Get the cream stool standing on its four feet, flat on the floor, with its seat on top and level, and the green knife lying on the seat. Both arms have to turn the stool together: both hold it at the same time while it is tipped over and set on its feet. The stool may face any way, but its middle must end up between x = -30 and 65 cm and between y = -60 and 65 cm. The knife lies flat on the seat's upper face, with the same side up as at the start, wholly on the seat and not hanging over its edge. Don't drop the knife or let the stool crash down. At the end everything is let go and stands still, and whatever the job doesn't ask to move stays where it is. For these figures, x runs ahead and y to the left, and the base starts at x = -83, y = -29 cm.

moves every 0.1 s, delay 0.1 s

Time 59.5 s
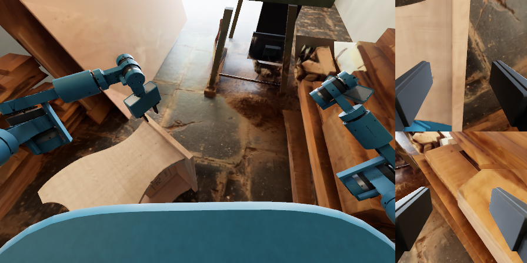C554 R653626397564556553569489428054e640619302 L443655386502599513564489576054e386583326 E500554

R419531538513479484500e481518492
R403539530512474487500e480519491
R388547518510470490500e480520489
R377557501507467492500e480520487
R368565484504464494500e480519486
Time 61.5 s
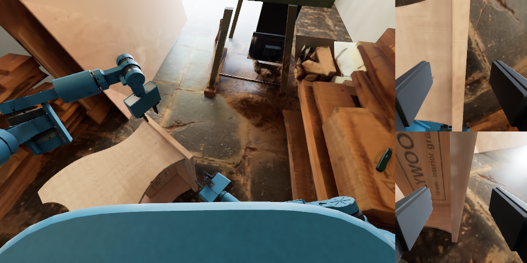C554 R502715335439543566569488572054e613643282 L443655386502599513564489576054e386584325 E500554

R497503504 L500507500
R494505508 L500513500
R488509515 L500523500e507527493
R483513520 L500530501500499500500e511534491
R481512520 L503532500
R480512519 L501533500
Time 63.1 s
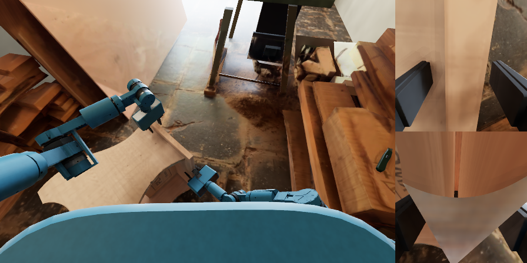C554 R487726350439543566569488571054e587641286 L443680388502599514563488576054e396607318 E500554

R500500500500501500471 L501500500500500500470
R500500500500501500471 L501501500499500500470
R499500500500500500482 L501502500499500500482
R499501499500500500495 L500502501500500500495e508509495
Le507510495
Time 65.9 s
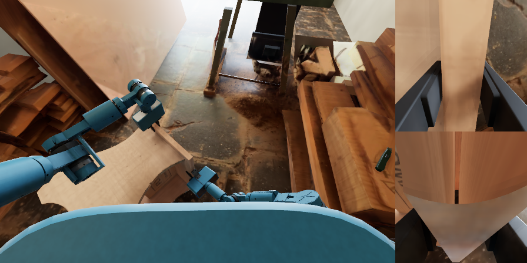C554 R487726348440545566570490571028e588642285 L443680387502599513565489575028e399611315 E500554

R499496500 L498497498
R499495500502499499490 L498496498500499499490
R498494500 L498496498
R498493499502500498490 L497496498501498499490
R498493500 L497495497
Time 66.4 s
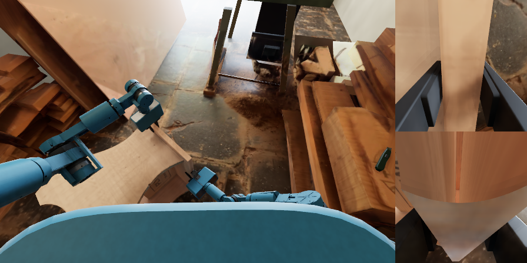C554 R486725347440545566569489571028e589642285 L442679385503599513565488575028e396612314 E500554

R498493499 L497495497
R498492500503499498490 L496495498501498499490
R497493500503499498490 L497494497
R497493499 L497494496
R497492499 L496495497500499498490
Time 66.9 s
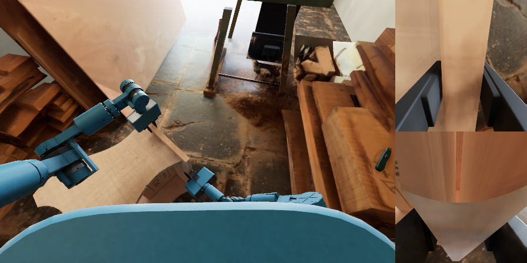C554 R485722345440545566569487571028e590643284 L440676383504599515565486575028e393614313 E500554

R497492499502500498490 L496495497
R497493499502500498490 L496495496501498499490
R497493499 L496495496
R497493500503499498490 L496496497501498499490
R497493499503499498490 L496495497
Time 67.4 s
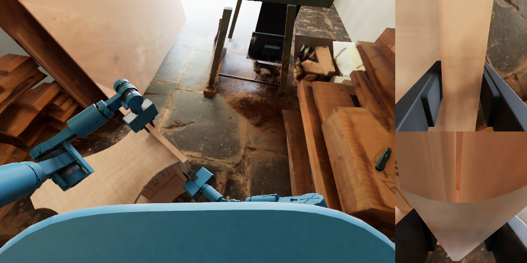C554 R483719344441545567569485571028e591643283 L438673381506599516565484574028e389615311 E500554

R497493499 L496495496500498499490
R497492499 L496495496501498498490
R497493499502500498490 L496495497
R497493499 L496496496
R496492498503499498490 L496495496500498499490
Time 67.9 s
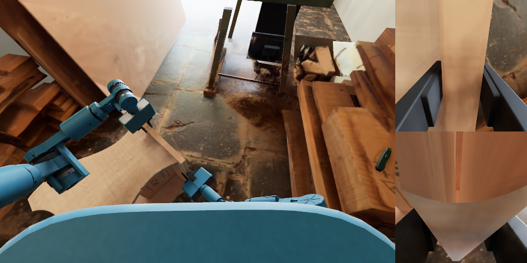C554 R482717342441545568569484571028e591643283 L436671379507598518565482574028e385616309 E500554

R497493499503499498490 L496495496501499498490
R497493499 L496495497
R496493498 L495496496
R497493499502500498490 L496496496501498499490
R497493499502500498490 L496495496
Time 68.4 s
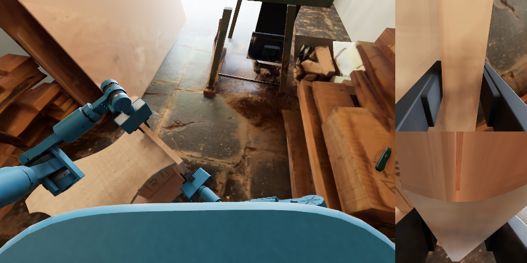C554 R480714341442544568568481571028e591644282 L434669377509598519564480574028e382617308 E500554

R496493498502499498490 L496496496
R496492498503499498490 L496495497500499498490
R497493499503499498490 L496495497
R496493499 L495495496501498499490
R496493499 L496496496
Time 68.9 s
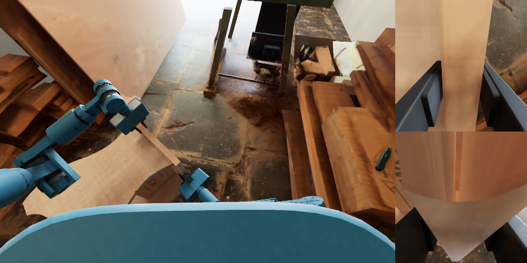C554 R479711339443544569568479570028e590644282 L431666374511597520564478573028e378618306 E500554

R496492499502500499490 L496496496
R497493498 L496495496501499498490
R496493498502499498490 L495495496
R496493499 L496496496
R497493498502500498490 L496496496
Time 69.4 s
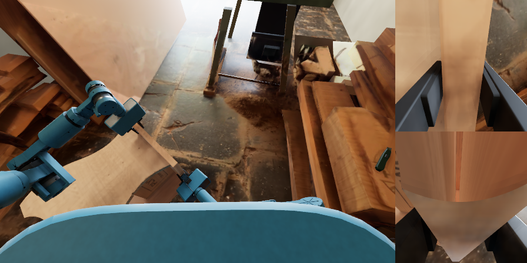C554 R477708337443544570568477570028e589644281 L429663372512597522564475573028e374619303 E500554

R497493499503500498490 L496496496501498499490
R496493498503499498490 L496496497
R496493498 L496496496500498498490
R496493499 L496496496
R496493499 L495496496501498499490
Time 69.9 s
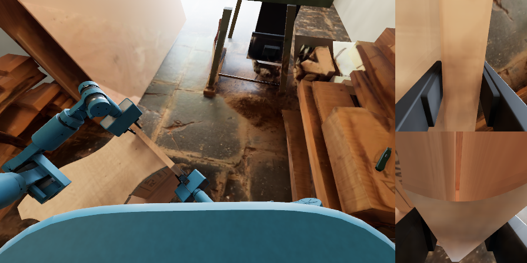C554 R475706336444543570567475569028e588644280 L427661370513596523563474573028e371619302 E500554

R497493498502500498490 L496496496
R496493498502500498490 L496496496500499498490
R496493498503499498490 L496495496
R496493498503499498490 L495496496501498499490
R496493498 L495496497
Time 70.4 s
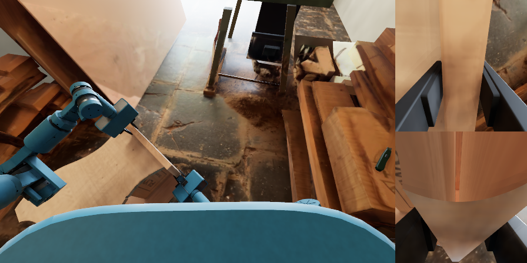C554 R474703334444543571567473569028e587645280 L424659367514596525563472572028e368620300 E500554

R496493498 L496497496
R496493498502499498490 L496496496500499498490
R497493498502500498490 L496496496
R497493499 L495496496501498499490
R497495499 L497497497
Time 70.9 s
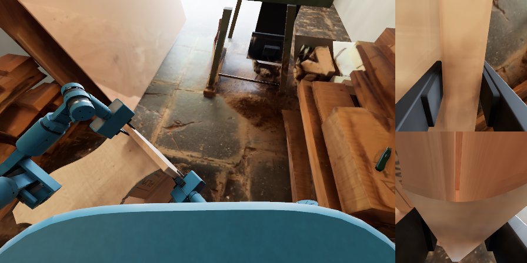C554 R472701332445543572567471568028e586645279 L422656365516595526563470572028e365620298 E500554

R498496500502499499490 L498499498
R499497501 L499499499
R499497501 L499499499
R499497501
R499497501 L499499500
